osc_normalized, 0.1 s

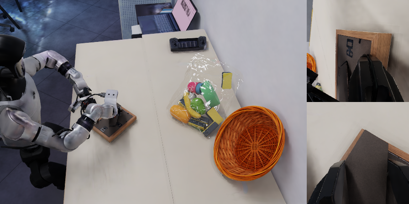R 338 49 51, 22 65 -72, 94 -33 -2, 44. L 245 19 38, 24 -84 -48, -37 38 -85, 0. Camera 328 -782 979, 15 66 -73, 97 -23 -1

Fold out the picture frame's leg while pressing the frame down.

[-0.005, -0.020, 0.029, 0.114, -0.036, -0.002, 1.00, -0.003, -0.005, 0.006, -0.009, -0.002, 0.001, 1.00]
